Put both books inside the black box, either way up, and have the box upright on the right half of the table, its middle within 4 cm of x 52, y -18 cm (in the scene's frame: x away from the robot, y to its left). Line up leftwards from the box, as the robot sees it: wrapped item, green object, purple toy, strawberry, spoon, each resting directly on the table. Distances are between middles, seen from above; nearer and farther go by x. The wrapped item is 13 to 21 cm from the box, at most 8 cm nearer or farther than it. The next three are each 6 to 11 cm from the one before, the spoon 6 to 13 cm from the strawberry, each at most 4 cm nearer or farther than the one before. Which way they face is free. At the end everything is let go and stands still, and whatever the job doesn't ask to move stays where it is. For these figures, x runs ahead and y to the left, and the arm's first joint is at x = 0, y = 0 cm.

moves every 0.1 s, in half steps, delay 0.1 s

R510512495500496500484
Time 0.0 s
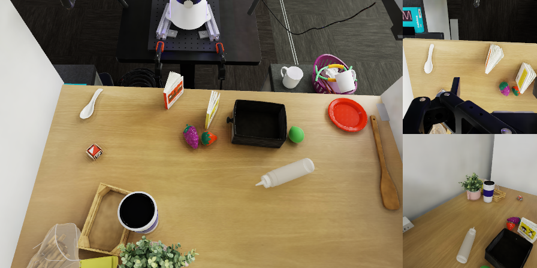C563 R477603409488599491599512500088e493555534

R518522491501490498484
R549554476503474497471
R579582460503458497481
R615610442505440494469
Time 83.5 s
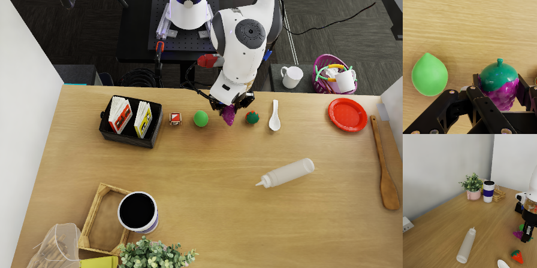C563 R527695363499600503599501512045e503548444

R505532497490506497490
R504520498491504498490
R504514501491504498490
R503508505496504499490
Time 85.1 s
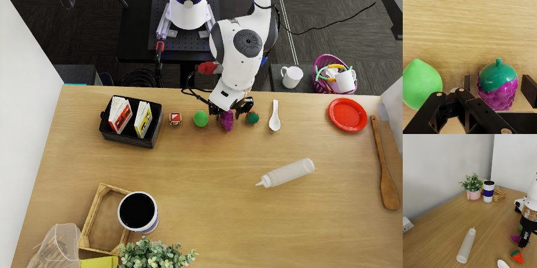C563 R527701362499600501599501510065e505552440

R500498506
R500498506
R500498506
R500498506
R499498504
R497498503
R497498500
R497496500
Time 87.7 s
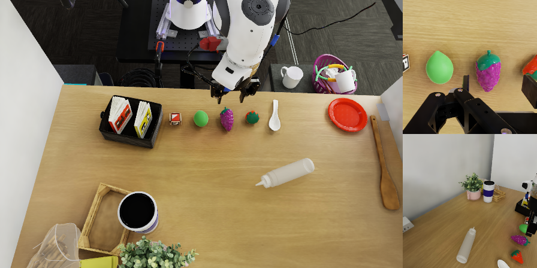C563 R527676365498600503599502510070e500542457

R505392510497500495508
R508428506498500496513
R510458503500500494508
R512484502501500496505
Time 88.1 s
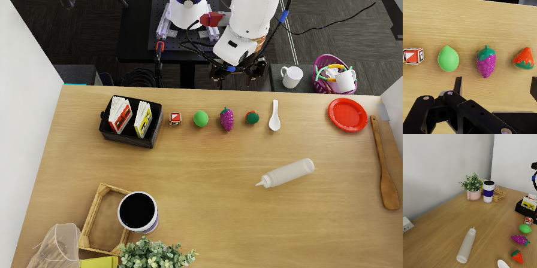C563 R526660366498600500599502510086e497539469

R512498502
R512504502
R510504501
R511502499
R511502499
R511502499
R511502499
R511502499
R511502499
R511502499
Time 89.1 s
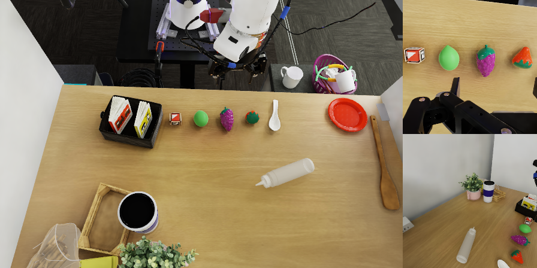C563 R526659367498600500600502510088e496539470

R510502498
R505502497
R504500495
R501500496
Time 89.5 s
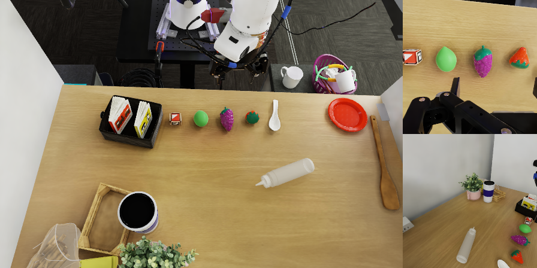C563 R527659367499600500600501509088e497539470

R501500496
R502500494
R502500494
R502500494
R502500494
R502500494
R502500494
R501500496
R501502496
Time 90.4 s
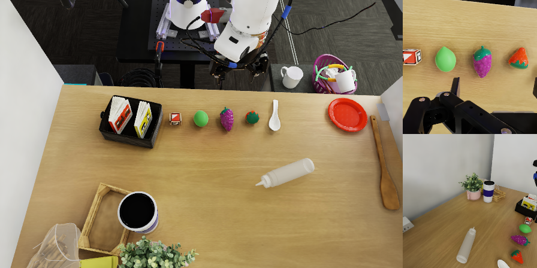C563 R527659367500600500600500509088e497539470

R501502496
R501502496
R501502496
hold
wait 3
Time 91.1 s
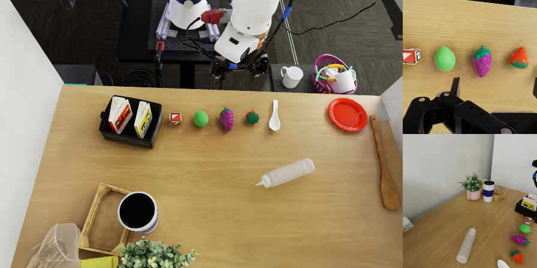C563 R527659367500600500600500510088e497539470

hold
hold
hold
hold
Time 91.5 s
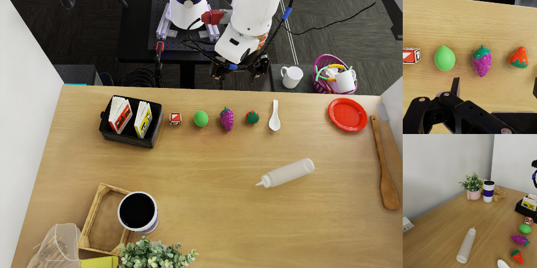C563 R527659366500600501600500510088e497539469

hold
hold
hold
hold
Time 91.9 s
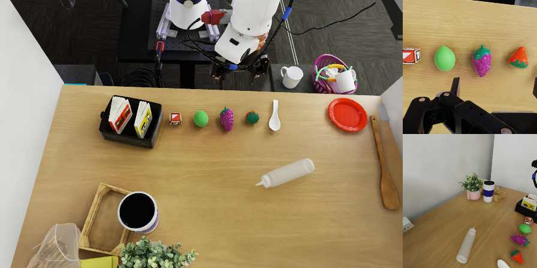C563 R527659366500600501600500510088e497539469

hold
hold
hold
hold
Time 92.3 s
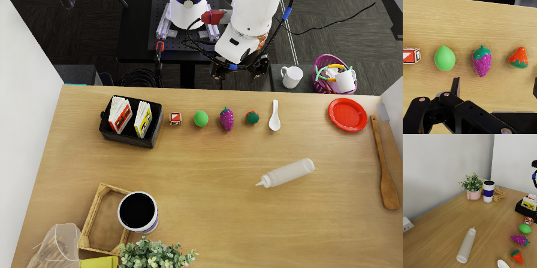C563 R527659366500600501600500510088e497539469

hold
hold
hold
hold
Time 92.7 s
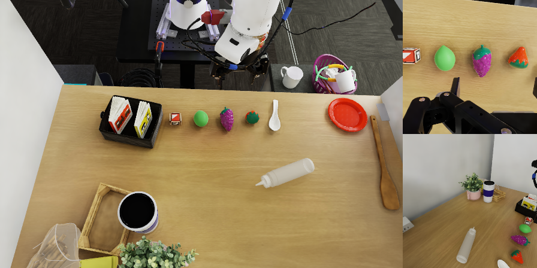C563 R527659366500600501600500510088e497539469

done
